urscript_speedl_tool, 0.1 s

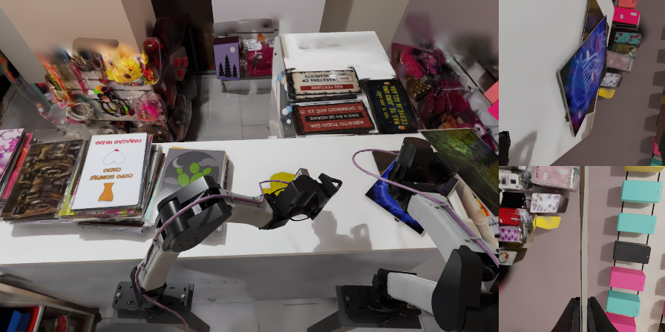R 531 623 412, 94 21 28, 18 -98 10, 3. L 238 750 414, 80 39 46, 34 -92 20, 89. Camera 872, -1 82 57, 100 1 0

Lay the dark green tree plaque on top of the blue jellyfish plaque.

speedl(in_tool([0.079, -0.110, -0.006, 0.07, -0.07, 0.02]), a=5) # right
rq_move(255) # right
speedl(in_tool([0.065, 0.006, -0.122, -0.02, 0.06, -0.02]), a=5) # left
rq_move(1) # left
